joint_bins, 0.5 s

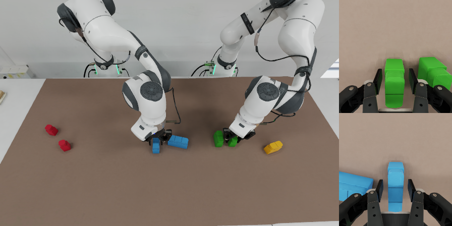R joints 14 36 18 -86 -13 121 37, 617 -62 50, 0 0 -100, -1 -100 0, 50. L joints -139 -38 118 -110 39 124 -33, 605 298 30, -1 -3 -100, -4 -100 3, 50. Camera 989 -29 791, -59 4 -81, 3 100 2

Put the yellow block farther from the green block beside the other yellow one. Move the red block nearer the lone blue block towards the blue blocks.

100 93 134 89 136 133 63 193 165 147 95 119 110 115 130 193
